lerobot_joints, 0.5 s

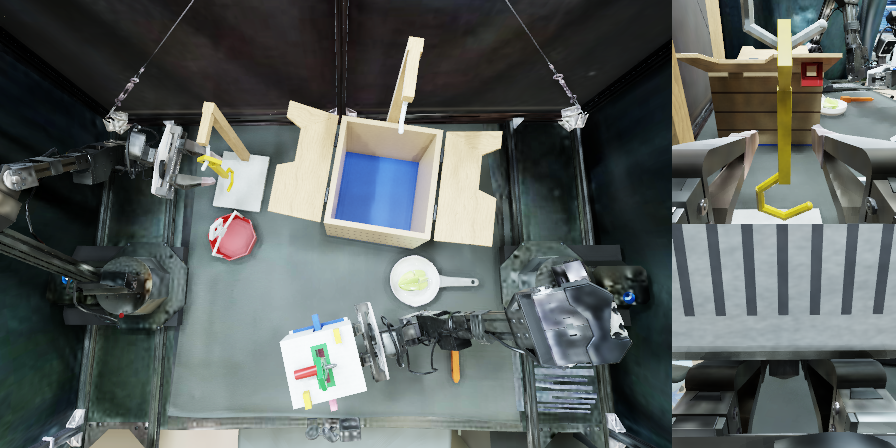R joints 15 28 41 2 -80 0, -132 32 148, -24 96 16, 97 24 -1, 22. L joints 94 15 47 -79 94 152, 241 269 165, -15 -99 -1, -99 16 0, 39. Camera -1 1 881, 17 2 -98, 0 -100 -2
{"right_j1.pos": 14.6, "right_j2.pos": 27.7, "right_j3.pos": 41.0, "right_j4.pos": 1.6, "right_j5.pos": -79.6, "right_j6.pos": -0.3, "right_grip.pos": 35, "left_j1.pos": 93.6, "left_j2.pos": 14.8, "left_j3.pos": 47.0, "left_j4.pos": -79.2, "left_j5.pos": 94.0, "left_j6.pos": 152.0, "left_grip.pos": 64}

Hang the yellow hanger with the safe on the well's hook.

{"right_j1.pos": 14.6, "right_j2.pos": 27.7, "right_j3.pos": 41.0, "right_j4.pos": 1.6, "right_j5.pos": -79.6, "right_j6.pos": -0.3, "right_grip.pos": 0, "left_j1.pos": 92.5, "left_j2.pos": 14.7, "left_j3.pos": 47.6, "left_j4.pos": -80.5, "left_j5.pos": 93.4, "left_j6.pos": 152.0, "left_grip.pos": 64}
